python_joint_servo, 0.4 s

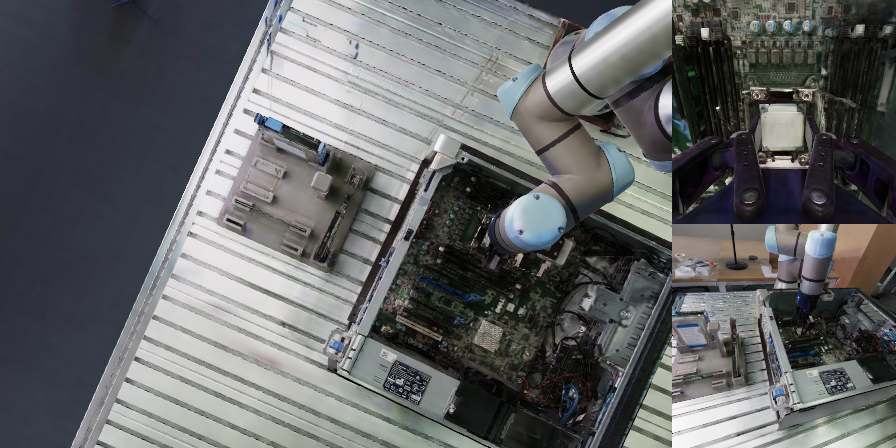R joints 58 -98 147 -140 -87 60, 334 -34 45, 5 4 -100, -100 3 -5, 44. Camera 481 -278 1494, -4 -2 -100, -40 92 0
arm.servo_j([1.009, -1.716, 2.564, -2.444, -1.518, 1.054])
arm.gripper.move(0.044)

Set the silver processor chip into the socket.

arm.servo_j([1.007, -1.749, 2.551, -2.397, -1.518, 1.052])
